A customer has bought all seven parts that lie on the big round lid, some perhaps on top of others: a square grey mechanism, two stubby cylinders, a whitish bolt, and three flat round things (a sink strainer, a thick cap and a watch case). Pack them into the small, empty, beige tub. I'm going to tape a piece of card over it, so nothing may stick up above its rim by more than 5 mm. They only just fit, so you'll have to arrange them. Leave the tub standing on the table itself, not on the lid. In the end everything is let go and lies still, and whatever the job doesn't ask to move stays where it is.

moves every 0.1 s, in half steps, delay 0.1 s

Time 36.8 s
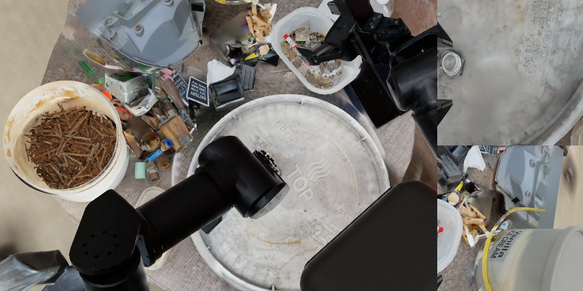C576 R541759375436562545558501581106e610720275 L520788306512598518435494576060e467687249

L536520502500508500500
L510510503
L503504499
hold
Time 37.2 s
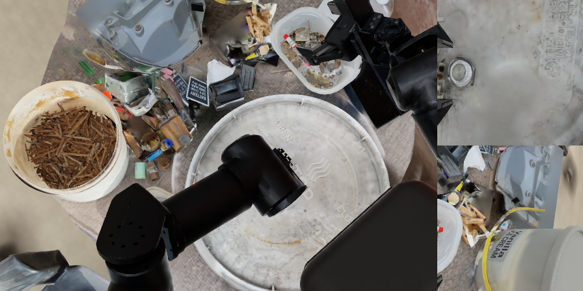C576 R541759375436562545558501581106e610720275 L524790306513598518438494578059e472689251

hold
L500508500500494500500
L500512500500490500500
L503512499498490499500
L503512499498494499500
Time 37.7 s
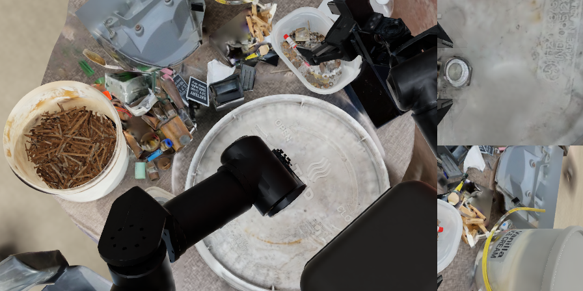C576 R541759375436562545558501581106e610720275 L524792306512598519435493576059e473691250

L503514499
L503514499500496500500
L503512499
L503512499
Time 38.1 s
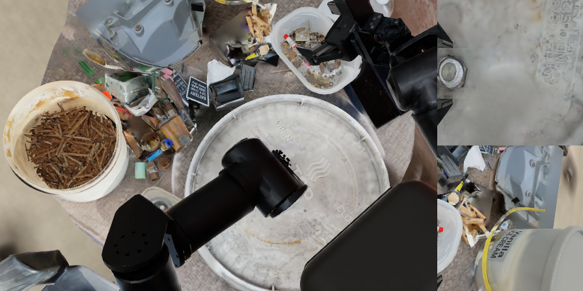C576 R541759375436562545558501581106e610720275 L524795306511598519433493574059e475694249

L503512499
L503510499
L504508498
L500508500
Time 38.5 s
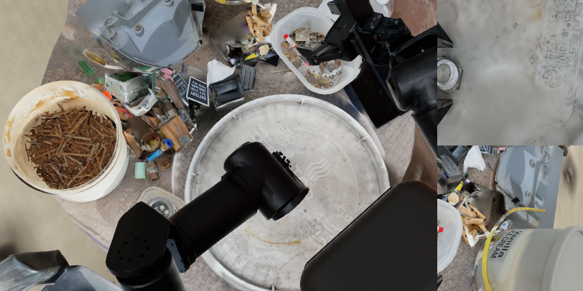C576 R541759375436562545558501581106e610720275 L524797306511598519433493574059e476697247

L501506503
L500500500
L500500500
hold
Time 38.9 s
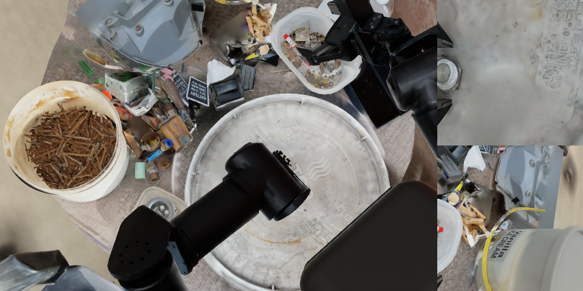C576 R541759375436562545558501581106e610720275 L524797307511598519433493574059e477698246

hold
L498498499500500500463
L498494499500500500463
L502496497498500499473
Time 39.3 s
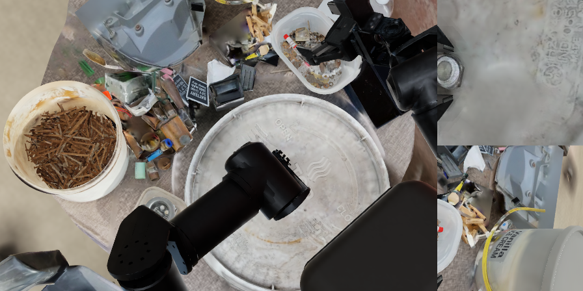C576 R541759375436562545558501581106e610720275 L524796307511597520433493574043e477698246

L501502491498500499487
L500502496500500500487
L499502497500500500487
hold
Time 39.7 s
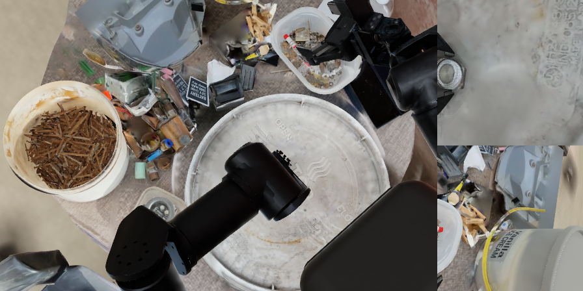C576 R541759375436562545558501581106e610720275 L524796307511597520433493574036e476698246

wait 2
L496492495497498501490
L492484493497494501490
L470470487498476499490
L451460476497458498490
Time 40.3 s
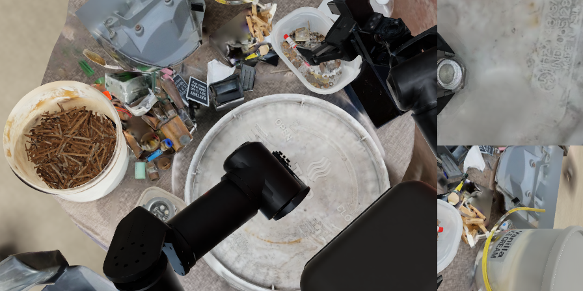C576 R541759375436562545558501581106e610720275 L522794305510598518430494571036e475699244

L421462456493434496490
L409464446493418496490
L393474434494406494490
L393476430497402494490e482546369
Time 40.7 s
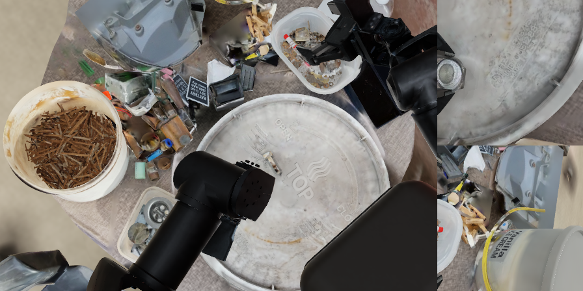C576 R541759375436562545558501581106e610720275 L506787296501598518405495531036e469706228

L387482424499400495490e477528366
L379480426500402500490
L389482425503406499490
L395486426506408501490
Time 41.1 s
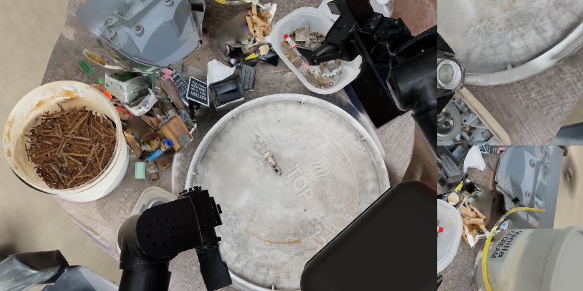C576 R541759375436562545558501581106e610720275 L483782282491598515408497462036e467713202

L416498439506426501490
L434506450505444499490
L461512472504468500490
L479514485502484501490
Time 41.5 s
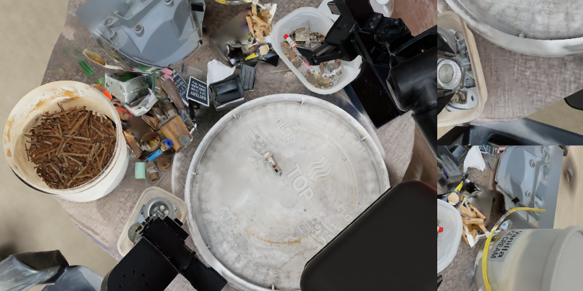C576 R541759375436562545558501581106e610720275 L466783271483598513437499422036e470713185

L493508496
L495502501
L496498502
L498498503
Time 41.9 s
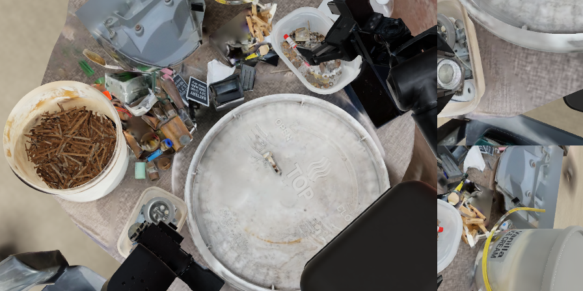C576 R541759375436562545558501581106e610720275 L465784270483598512439500421036e471713183

L498498503
L496498502
L498498503
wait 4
L494504494
L490508489497500501490
L487522483
L489532484496500500490
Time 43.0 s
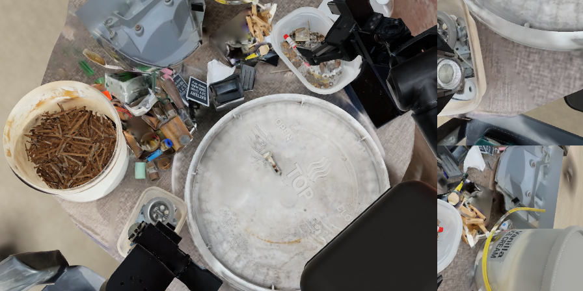C576 R541759375436562545558501581106e610720275 L464785270483598512439499421036e470713183

L494526487
L500518496
L503508499500502500514
L504504498501502498512
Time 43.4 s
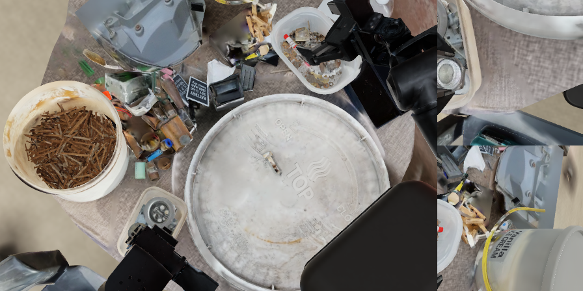C576 R541759375436562545558501581106e610720275 L462789268483598511439498420037e470713183

L504502498500502500510
L502502497
L502502497
L504502498
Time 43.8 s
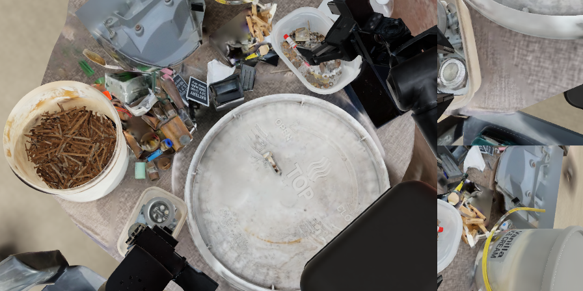C576 R541759375436562545558501581106e610720275 L463789268483598511439498421047e470713183

hold
L504490500
L505480503
L523472520503504499500
L539468537506508501500
L575474565511514502500
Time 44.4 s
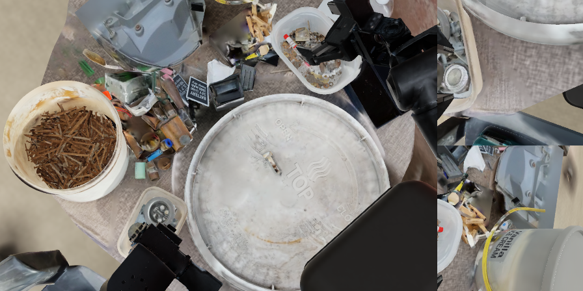C576 R541759375436562545558501581106e610720275 L466785270483598512437498422047e471714184

L597482583514518504500
L617492597514520504495
L621498602516520505495
L626500602516522505494
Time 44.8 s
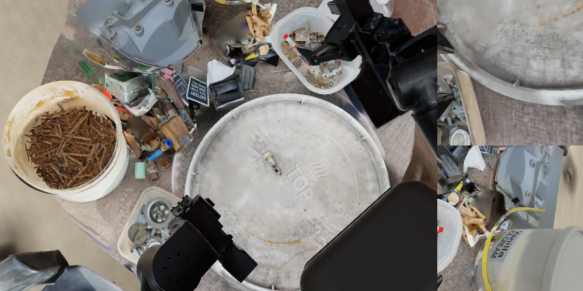C576 R541759375436562545558501581106e610720275 L484783286481596523428502430045e478718194

L624502601515522506500e538506585
L623502603514522508495e536500593
L618502600513522510500
L602506583512518507500
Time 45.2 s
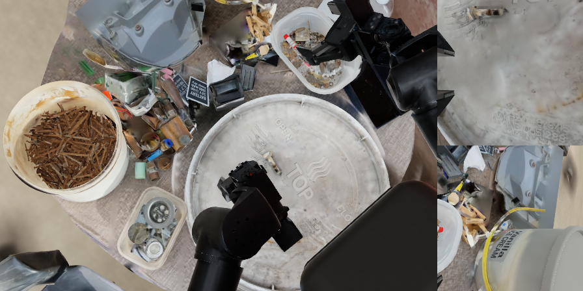C576 R541759375436562545558501581106e610720275 L508783306480592535419505442039e487720210

L583512568510514506500
L548516540504508505500e514486550
L528512523503504502500e498486538
L505506512
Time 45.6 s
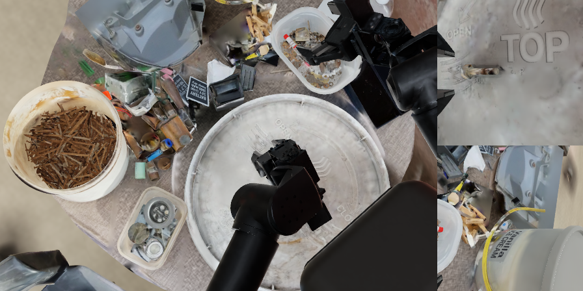C576 R541759375436562545558501581106e610720275 L523786318480588542414505449038e494718222

L504502505
hold
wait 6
L500510500494498494500
L497518501489496487500
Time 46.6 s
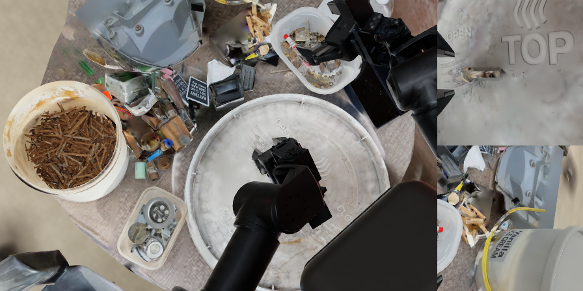C576 R541759375436562545558501581106e610720275 L524787319482589541414506449038e493717225

L492528502486494485500
L489536503488494486500
L488528505493498496500
L491518504e481484524
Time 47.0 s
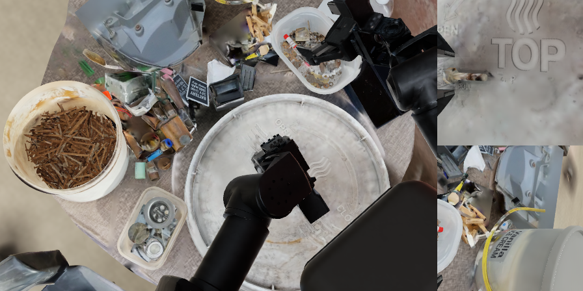C576 R541759375436562545558501581106e610720275 L523793319490594534417510445038e491714229

L496508502501502503469
L496502500501502503469
L498500499500500500478
L496500500500498500488
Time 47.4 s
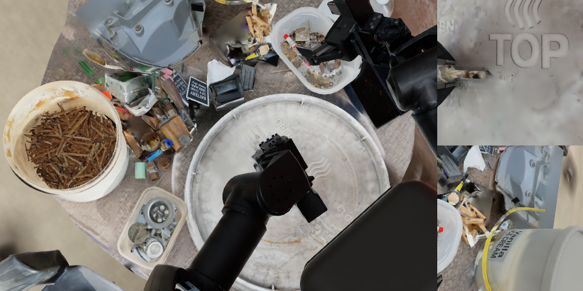C576 R541759375436562545558501581106e610720275 L523794319489594533416510446020e489713232

L496500500500498500488
L497500498500500500488
L495492497500498500490
L493484496498494499490
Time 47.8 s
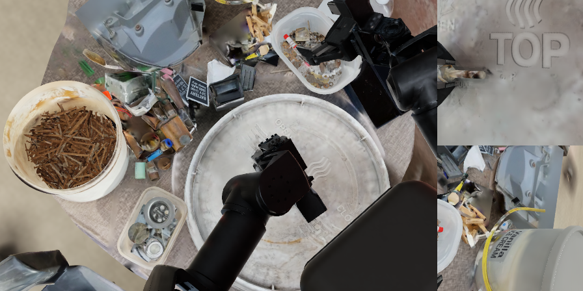C576 R541759375436562545558501581106e610720275 L522794319489594533417509445020e488713231

L474474480497480494490
L456466465496466491490
L426470440494444487490
L413474428493428484490
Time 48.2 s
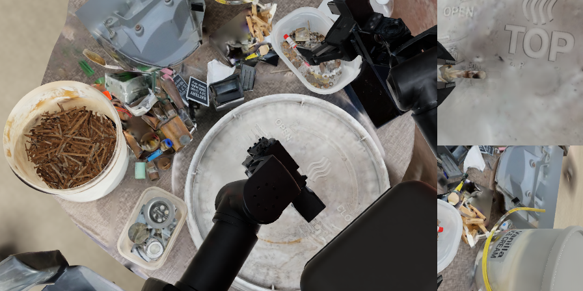C576 R541759375436562545558501581106e610720275 L515788314487595529429511431020e484715225

L398480414494418487490e477518410
L398482409493416489490e482512417
L396484408493418491490
L397482411496416495490
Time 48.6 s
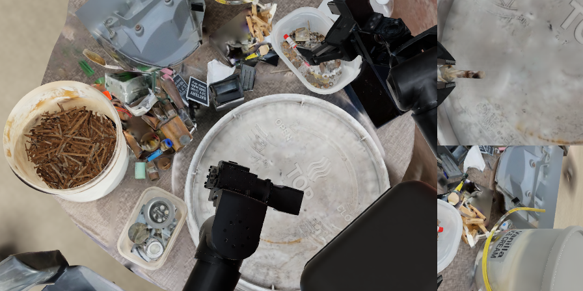C576 R541759375436562545558501581106e610720275 L495784297482597514479511403020e481718208

L397484411497416501490
L400488413497418501490
L415498427499432502490
L430502442500444504490
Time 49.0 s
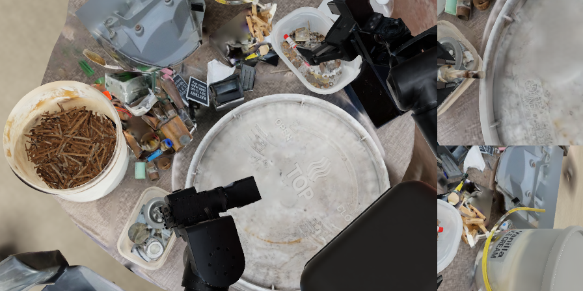C576 R541759375436562545558501581106e610720275 L474781280477597501536509407020e482720198

L460508462498466503490e497498494
L481512482499482502490e493498500
L492508493
L497504498
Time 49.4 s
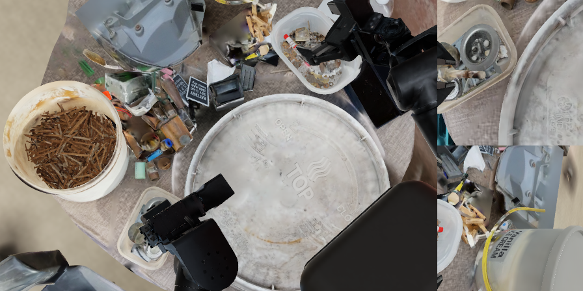C576 R541759375436562545558501581106e610720275 L466782273476597495556509418020e483720196

hold
hold
L500506500
L501512503499502502490
L502518501
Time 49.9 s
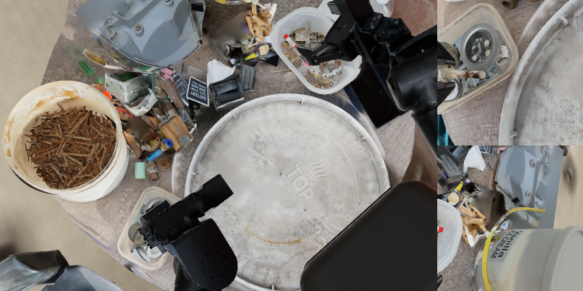C576 R541759375436562545558501581106e610720275 L466783273475597495556510418020e483720196

L505520503497504501490
L503516502
L503508502
L502502501500500500514
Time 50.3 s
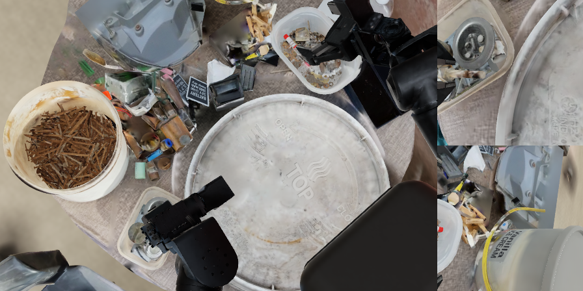C576 R541759375436562545558501581106e610720275 L466786273475597494555509417020e483720197

L503500502500500500506
hold
Le492498502
Le492498502
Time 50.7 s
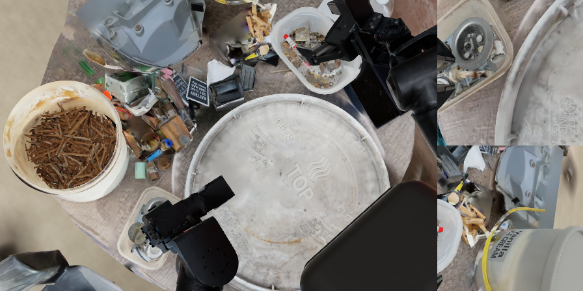C576 R541759375436562545558501581106e610720275 L466786273475597494555509417026e483720197

hold
L498492499
L498482499
L497462501
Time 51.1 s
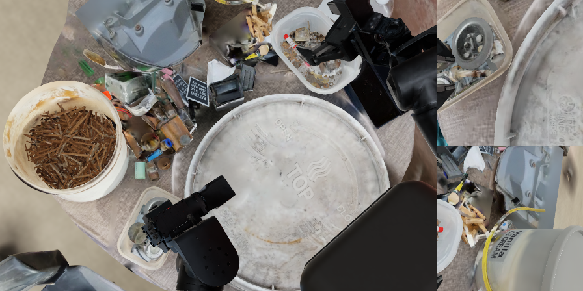C576 R541759375436562545558501581106e610720275 L467785273475597493555508417026e482720197

L496446502
L485440503504500493507
L473440503505500487507
L456452500507498483517
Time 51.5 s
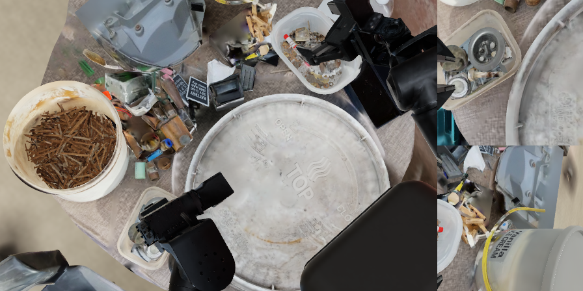C576 R541759375436562545558501581106e610720275 L465774273480598494555506417031e477718195

L451466501507498481514
L457480498505498484514e453476486
L465486500506500490508e457478491
L481494500502500497505
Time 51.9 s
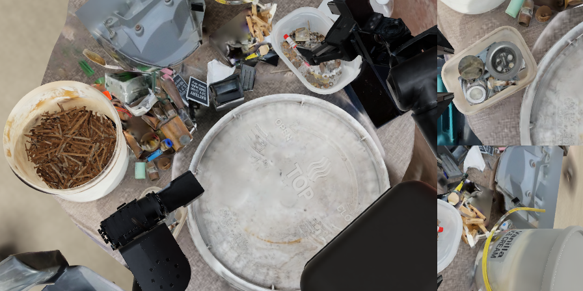C576 R541759375436562545558501581106e610720275 L458770273491600497556503417047e470715193

L493498500
hold
hold
hold
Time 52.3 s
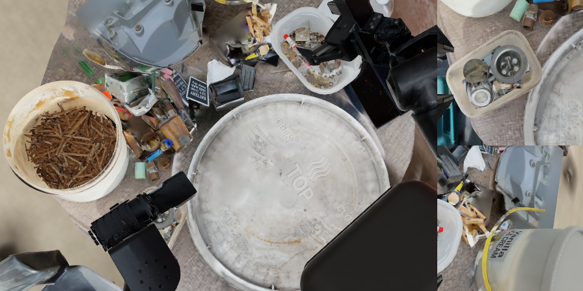C576 R541759375436562545558501581106e610720275 L456770273492600498556503417049e468713192

hold
hold
hold
hold
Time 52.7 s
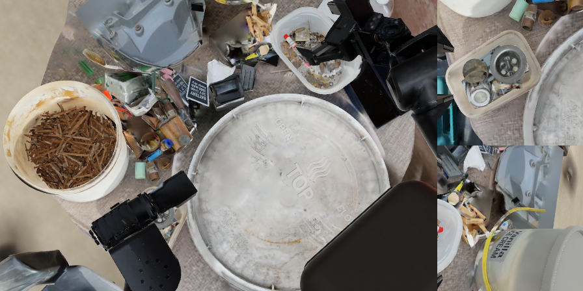C576 R541759375436562545558501581106e610720275 L456770273492600498556503417049e468713192

hold
hold
hold
hold
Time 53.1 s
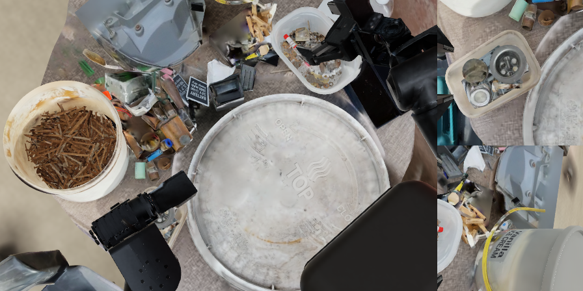C576 R541759375436562545558501581106e610720275 L456770273492600498556502417049e468713192

hold
hold
hold
hold
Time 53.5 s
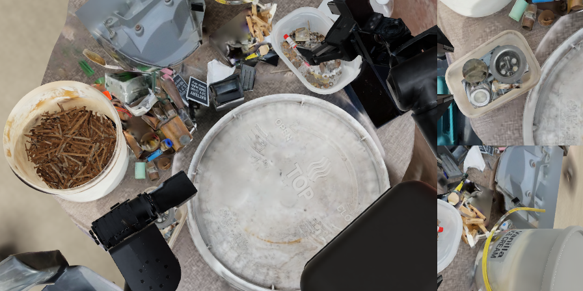C576 R541759375436562545558501581106e610720275 L456770273492600498556502417049e468713192

hold
hold
hold
hold
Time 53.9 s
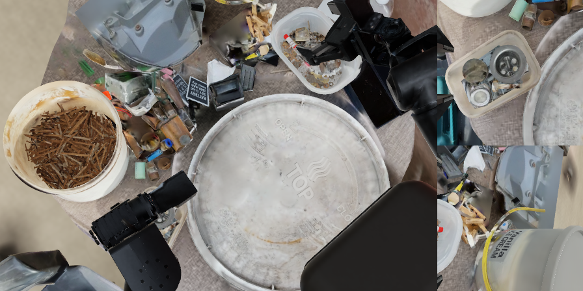C576 R541759375436562545558501581106e610720275 L456770273492600498556502417049e468713192

done
